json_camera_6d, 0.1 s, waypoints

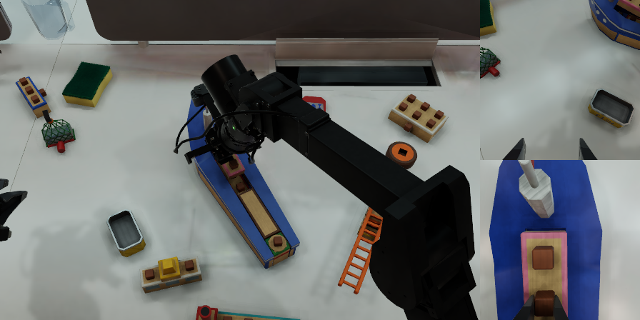R -23 -20 781, -21 20 96, 88 -39 28, 13. L -321 43 617, 39 -18 90, 86 42 -29, 35. Camera 719, 0 -57 -82
{"right": {"position": [-0.023, -0.020, 0.781], "rotation": [-0.424, -0.901, 0.094, 0.881, -0.385, 0.275], "gripper": 0.013}, "left": {"position": [-0.321, 0.043, 0.617], "rotation": [0.329, -0.890, -0.315, 0.861, 0.419, -0.286], "gripper": 0.035}}

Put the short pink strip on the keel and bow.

{"right": {"position": [-0.024, -0.017, 0.786], "rotation": [-0.424, -0.901, 0.090, 0.881, -0.387, 0.273], "gripper": 0.000}, "left": {"position": [-0.321, 0.043, 0.617], "rotation": [0.326, -0.891, -0.317, 0.861, 0.418, -0.289], "gripper": 0.036}}
